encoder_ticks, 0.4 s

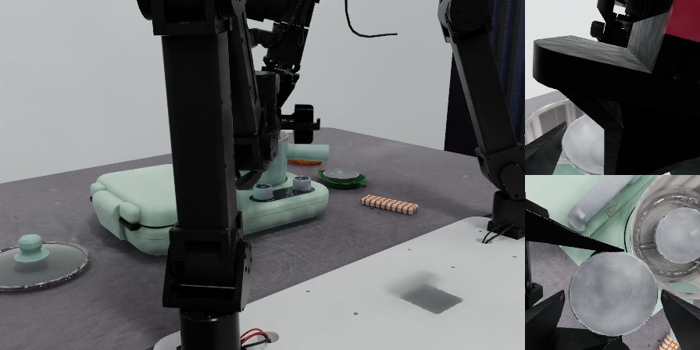R joints 47 109 113 -80 1 2, 283 -16 201, 16 16 -97, 70 -71 0, 87. L joints -50 87 27 60 -4 2, 284 -11 192, 69 -72 -2, -72 -69 0, 78. Camera -440 593 361, 75 -61 -27, -63 -78 0
2578,3286,3333,1137,2060,2066,87,1485,3038,2358,2736,2002,2069,78

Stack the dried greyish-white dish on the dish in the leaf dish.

2578,3286,3333,1137,2060,2065,65,1484,3038,2358,2736,2002,2069,65
